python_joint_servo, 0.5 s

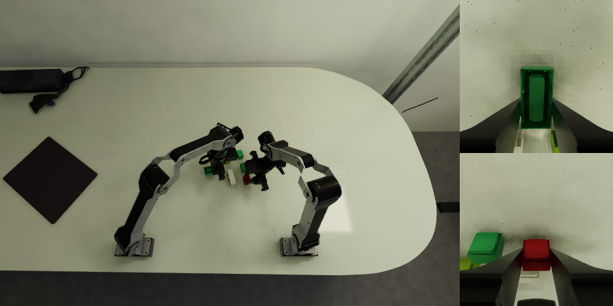R joints 17 105 55 -37 -29 -86, 260 -121 27, -11 47 -88, -97 -24 -1, 31. L joints -44 132 104 -69 -5 29, 303 17 34, -2 15 -99, 96 28 2, 31. Camera -105 -32 943, 47 -2 -88, 0 -100 2
right.servo_j([0.304, 1.830, 0.955, -0.644, -0.508, -1.499])
right.gripper.move(0.031)
left.servo_j([-0.774, 2.299, 1.809, -1.204, -0.092, 0.503])
left.gripper.move(0.031)

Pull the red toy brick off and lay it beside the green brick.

right.servo_j([0.301, 1.840, 0.946, -0.629, -0.508, -1.493])
right.gripper.move(0.049)
left.servo_j([-0.789, 2.372, 1.876, -1.233, -0.104, 0.491])
left.gripper.move(0.048)
